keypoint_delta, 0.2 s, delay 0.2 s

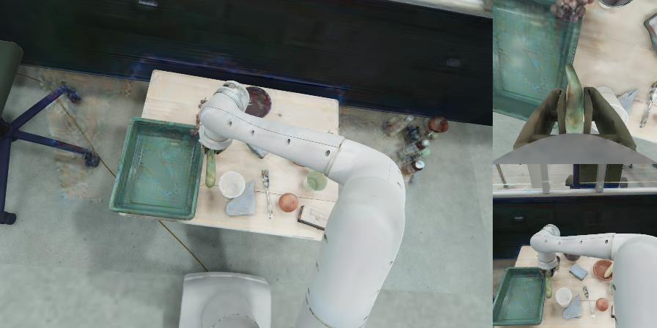R -5 868 301, -14 99 -7, 98 14 12, 23. Camera 1054, 12 95 28, 99 -13 0

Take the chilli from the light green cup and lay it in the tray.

R386581520546504473503492460
